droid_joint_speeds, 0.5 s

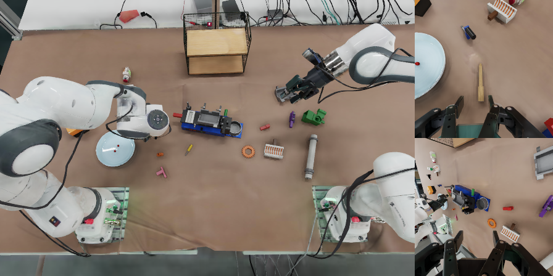R joints -85 43 102 -144 -3 134 19, 384 -271 254, -21 60 -77, 1 -79 -61, 60. L joints -41 11 2 -151 52 153 -138, 339 311 40, 24 30 -92, 78 -63 0, 49. Camera -57 34 1055, 33 2 -94, -1 -100 -2

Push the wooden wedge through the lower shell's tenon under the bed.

[0.00, 0.00, 0.00, 0.00, 0.00, 0.00, 0.00, 0.28, 0.00, 0.06, 0.03, 0.02, 0.07, 0.03, -0.05, 0.41]
